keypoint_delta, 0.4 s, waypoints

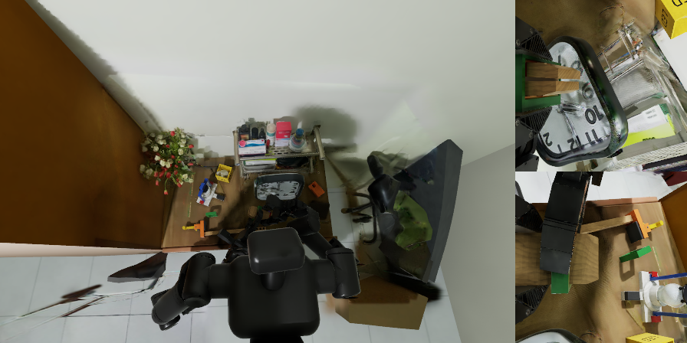R 17 1221 183, -65 76 -4, 20 21 96, 54. L -1 1199 196, 38 29 88, 48 -87 8, 54. Camera 1344, 0 94 33, 100 0 0

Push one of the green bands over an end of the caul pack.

R499499500510511540494493460 L498500501480535497519463504
